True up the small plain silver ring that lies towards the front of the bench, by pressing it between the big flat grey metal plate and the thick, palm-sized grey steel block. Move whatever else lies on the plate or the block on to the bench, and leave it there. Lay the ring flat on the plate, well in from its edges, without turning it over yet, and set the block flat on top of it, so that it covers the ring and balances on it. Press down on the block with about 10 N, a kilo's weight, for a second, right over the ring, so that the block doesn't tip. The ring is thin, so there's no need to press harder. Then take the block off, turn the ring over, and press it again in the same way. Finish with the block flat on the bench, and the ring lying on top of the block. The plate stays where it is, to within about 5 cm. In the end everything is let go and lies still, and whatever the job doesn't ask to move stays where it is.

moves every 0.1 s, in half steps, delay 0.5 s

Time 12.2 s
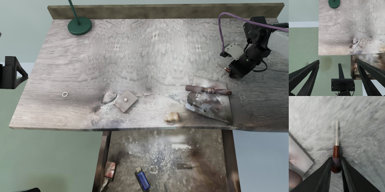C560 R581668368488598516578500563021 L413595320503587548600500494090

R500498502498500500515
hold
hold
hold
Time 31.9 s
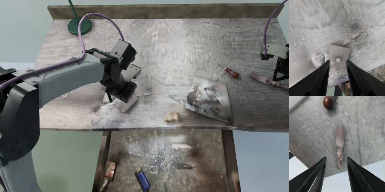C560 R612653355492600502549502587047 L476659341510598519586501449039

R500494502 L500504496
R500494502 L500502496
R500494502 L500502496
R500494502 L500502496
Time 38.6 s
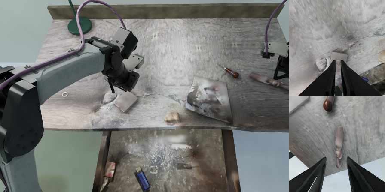C560 R612651355492600504549500587047 L480652350514596524586500448012

L503510508498502502500
L503514506
L503518506
L503508506502502500500
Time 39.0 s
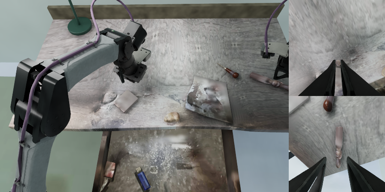C560 R612651355492600504549500587047 L485658360513597521586500449012

L505498508
L503500506504502500500
L502504504
L502504504
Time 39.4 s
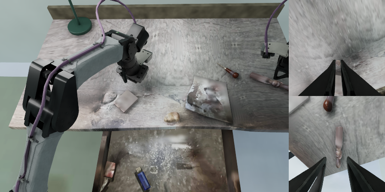C560 R612651355492600504549500587047 L486663361511598519586500449012

L500502504502502500500
L500502504
L502498504
L502498504
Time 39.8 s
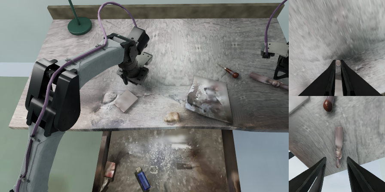C560 R612651355492600504549500587047 L486667361511598518586500449012

L502498504
hold
hold
hold
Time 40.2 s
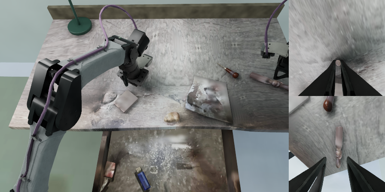C560 R612651355492600504549500587047 L486669361510598517586500449012

L500498500500502502518
L500498500500502502518
L498498498500502502511
hold
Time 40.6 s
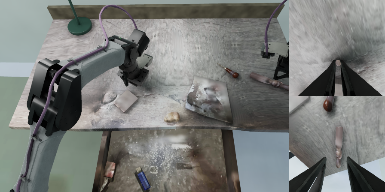C560 R612651355492600504549500587047 L486669361511598518586500449012

hold
hold
L498460500504502500500
L500420504508502497500
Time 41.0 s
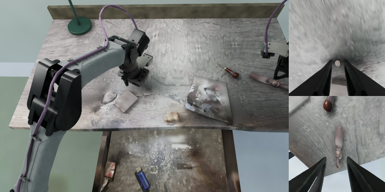C560 R612651355492600504549500587047 L486668361512598518586499449028

L491390485512506495540
L485360469517512490540
L475370448521518488540
L473394442523522486522
L476434438521524486513
L483470449519524486500
L493482465519522486500
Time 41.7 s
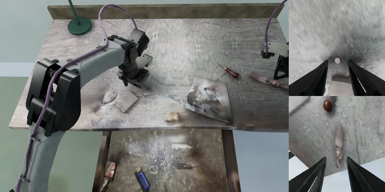C560 R612651355492600504549500587047 L486668360511598517585499448047

L500478482519520484500
L508466499521516484500
L515466513521510484500
L518468518519506486500
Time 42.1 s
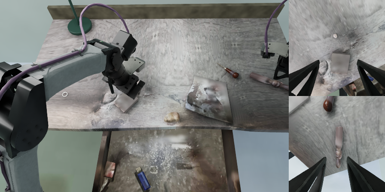C560 R612651355492600504549500587047 L478658346514597519580500440089

L518472518517504488500
L518474516513504489500
L515476515513504489500
L515478515511504491500
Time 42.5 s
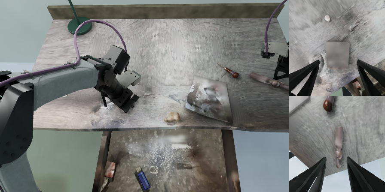C560 R612651355492600504549500587047 L474663338517597518575499434089

L513482511509504491500
L513482513509502491500
L513482511507502491500
L513480509507502493500
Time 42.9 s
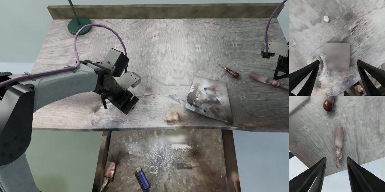C560 R612651355492600504549500587047 L474664339519596521574500433089

L513478511507502493500
L511478509505502493500
L511478509505502493500
L511478507505502493500
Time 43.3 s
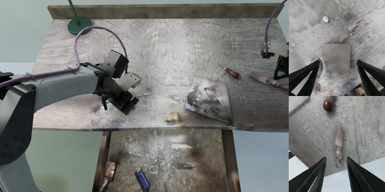C560 R612651355492600504549500587047 L475666339520596522573501432089

L511478507505502493500
L511478507505502493500
L511476507505502493500
L511476509505502493500
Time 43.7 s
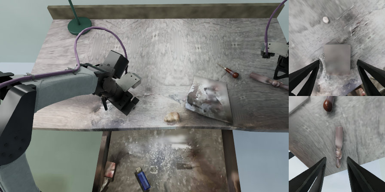C560 R612651355492600504549500587047 L475666339520595523573501432089

L511476509505502493500
L511476507506502495500
L509478507506502495500
L507490507506500495500
L507502505506498495500
L507502505506498495500
L507506505504498496500
L507508507
L507512505500498498500
L504514502
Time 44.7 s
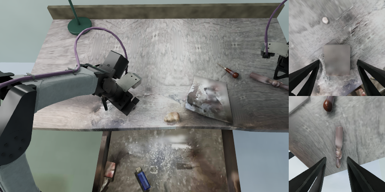C560 R612651355492600504549500587047 L475666339521595523573500432089

L502514500
L502514498
L500514496
L498506498498498502500
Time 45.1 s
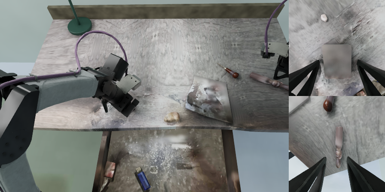C560 R612651355492600504549500587047 L475668339522595524573501432089

L498498500500498500500
hold
hold
hold
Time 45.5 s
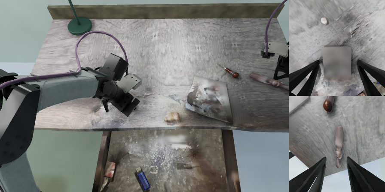C560 R612651355492600504549500587047 L476668340523594525573500432089

hold
L498498498500498502460
L498498498500498502460
L500498498500498502460
L500498498500498502460
L500498498500498502460
L500498498500498502460
L509466515510498495490
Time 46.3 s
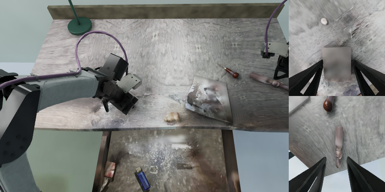C560 R612651355492600504549500587047 L476668340524594525573500432066

L521434534519498488490
L519396528519498488490
L514358523521498488490
L516360525521500488490
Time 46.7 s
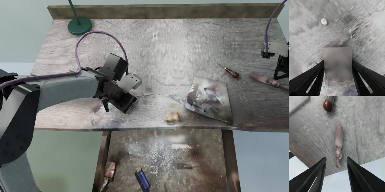C560 R612651355492600504549500587047 L476668340524594525573500432060

L542346536525486484490
L546372542526486481490
L556372539522474482490
L573388533520464480490
L588392540520452480490
L599406547522446478490
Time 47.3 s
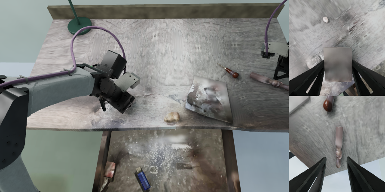C560 R612651355492600504549500587047 L475662338522595524574500433060

L595428547520440478490
L586446544516436480490
L580450543514434481490
L580442545516434480490
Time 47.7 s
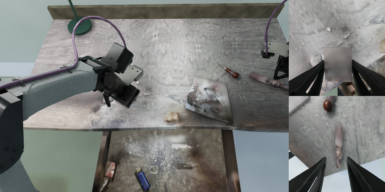C560 R612651355492600504549500587047 L478656339520594527580500440060

L583434547518434480490
L582434545518434480490
L580440539518434482490
L563466530515440489490
